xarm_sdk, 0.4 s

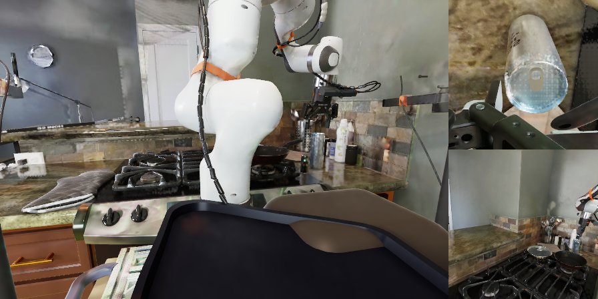R 404 -474 177, 13 2 -99, 1 100 2, 88. Camera -488 90 295, 96 -18 -20, -18 -98 -2
arm.set_servo_cartesian([403.9, -473.9, 176.7, 178.8, 7.6, 179.1])
arm.set_gripper_position(850)

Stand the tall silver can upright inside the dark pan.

arm.set_servo_cartesian([412.8, -481.9, 175.4, 180.2, 7.8, 179.6])
